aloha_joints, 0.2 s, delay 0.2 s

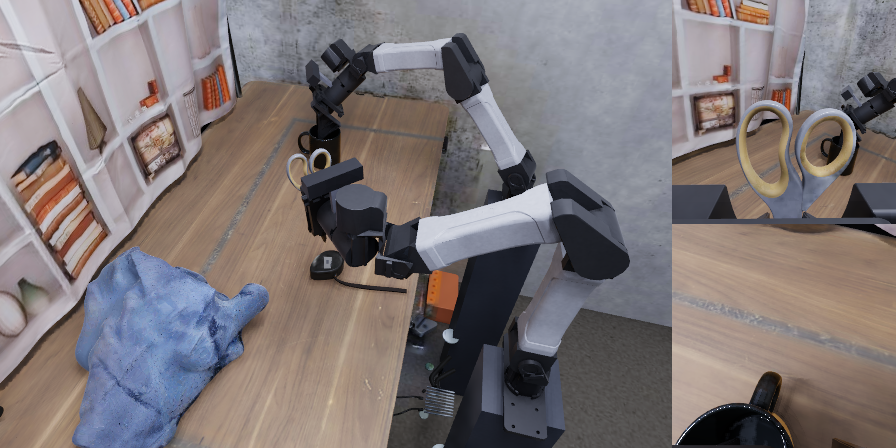R joints -17 132 116 -37 -24 -28, 552 -364 88, 65 23 -73, 33 -94 -1, 73. L joints 1 88 55 31 51 -5, 428 125 249, 64 -76 -1, -76 -64 10, 24. Camera 228 751 807, 18 -71 -68, -97 -25 0
[0.024, 1.531, 0.967, 0.541, 0.892, -0.080, 0.33, -0.294, 2.299, 2.022, -0.639, -0.423, -0.480, 0.98]

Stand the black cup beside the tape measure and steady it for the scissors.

[0.024, 1.532, 0.963, 0.541, 0.892, -0.080, 0.00, -0.301, 2.308, 2.026, -0.647, -0.438, -0.496, 0.98]
